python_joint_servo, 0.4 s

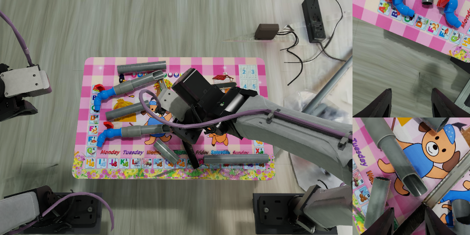R joints 49 99 58 -27 -16 -7, 211 4 74, 4 45 -89, 87 -46 -20, 30. L joints 15 81 69 -77 11 83, 239 340 181, 9 -19 -98, -93 -37 -1, 40. Camera 55 7 715, 27 0 -96, 0 -100 0
right.servo_j([0.859, 1.730, 1.013, -0.464, -0.272, -0.128])
right.gripper.move(0.030)
left.servo_j([0.261, 1.406, 1.211, -1.340, 0.200, 1.449])
left.gripper.move(0.040)

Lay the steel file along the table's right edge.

right.servo_j([0.908, 1.781, 1.130, -0.643, -0.117, 0.116])
right.gripper.move(0.029)
left.servo_j([0.389, 1.472, 1.324, -1.444, 0.345, 1.613])
